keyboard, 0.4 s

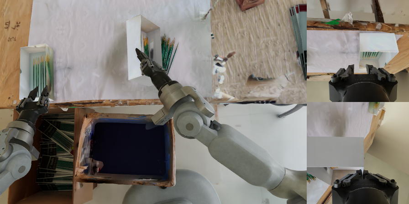R -94 699 303, -54 29 79, -53 -85 -5, 2. L -434 769 203, -8 58 81, -100 0 -10, 31. Camera 858, -6 98 19, 100 6 0

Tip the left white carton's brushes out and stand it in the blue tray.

R> d63 f8 w4 i1 e7 j27 x2
